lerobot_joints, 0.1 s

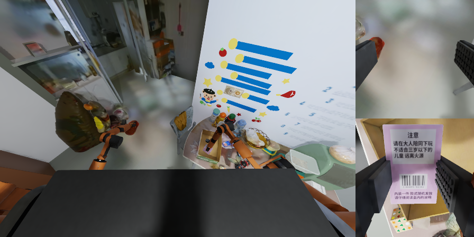R joints 128 -72 -125 -68 34 92 -27, 406 -288 173, 0 1 -100, 77 -64 -1, 37. L joints -83 -87 106 -117 14 62 -18, 562 398 362, 76 1 -65, 0 -100 -2, 73. Torso joints 239. Base. Camera 58 -1 1060, 62 -1 -78, -1 -100 0
{"right_j1.pos": 127.6, "right_j2.pos": -71.9, "right_j3.pos": -125.4, "right_j4.pos": -67.7, "right_j5.pos": 34.1, "right_j6.pos": 92.4, "right_j7.pos": -27.3, "right_grip.pos": 51, "left_j1.pos": -83.0, "left_j2.pos": -86.7, "left_j3.pos": 106.3, "left_j4.pos": -117.1, "left_j5.pos": 14.2, "left_j6.pos": 62.3, "left_j7.pos": -17.8, "left_grip.pos": 100, "t1.pos": 238.7, "forward.pos": 0.0, "left.pos": 0.0, "turn_left.pos": 0.0}

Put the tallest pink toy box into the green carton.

{"right_j1.pos": 127.6, "right_j2.pos": -72.8, "right_j3.pos": -127.0, "right_j4.pos": -63.6, "right_j5.pos": 34.1, "right_j6.pos": 88.3, "right_j7.pos": -27.8, "right_grip.pos": 40, "left_j1.pos": -83.0, "left_j2.pos": -86.7, "left_j3.pos": 106.3, "left_j4.pos": -117.1, "left_j5.pos": 14.2, "left_j6.pos": 62.3, "left_j7.pos": -17.8, "left_grip.pos": 100, "t1.pos": 238.7, "forward.pos": 0.0, "left.pos": 0.0, "turn_left.pos": 0.0}
